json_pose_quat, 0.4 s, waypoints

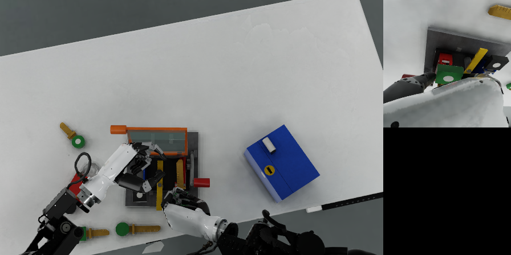R 299 10 102, 55 -2 -84, 2 100 -1, 35, tips -18 113 202, -19 173 220, -32 110 174, -53 115 167, -72 125 156. L 357 33 268, -33 -95 -1, 93 -32 18, 25, tips 30 115 189, 33 176 200, 39 126 148, 60 131 142, 81 134 135. Camera 170 16 1276, 25 -6 -97, -24 -97 0
{"right": {"position": [0.299, 0.010, 0.102], "rotation": [0.285, 0.009, 0.958, -0.008], "gripper": 0.035, "thumb": [-0.018, 0.113, 0.202], "index": [-0.019, 0.173, 0.220], "middle": [-0.032, 0.110, 0.174], "ring": [-0.053, 0.115, 0.167], "little": [-0.072, 0.125, 0.156]}, "left": {"position": [0.357, 0.033, 0.268], "rotation": [0.458, 0.611, 0.359, -0.536], "gripper": 0.025, "thumb": [0.030, 0.115, 0.189], "index": [0.033, 0.176, 0.200], "middle": [0.039, 0.126, 0.148], "ring": [0.060, 0.131, 0.142], "little": [0.081, 0.134, 0.135]}}

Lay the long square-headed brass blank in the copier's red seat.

{"right": {"position": [0.314, 0.010, 0.063], "rotation": [0.260, 0.028, 0.965, -0.007], "gripper": 0.000, "index": [-0.019, 0.174, 0.220]}, "left": {"rotation": [0.462, 0.610, 0.360, -0.533], "gripper": 0.031, "index": [0.033, 0.175, 0.200]}}
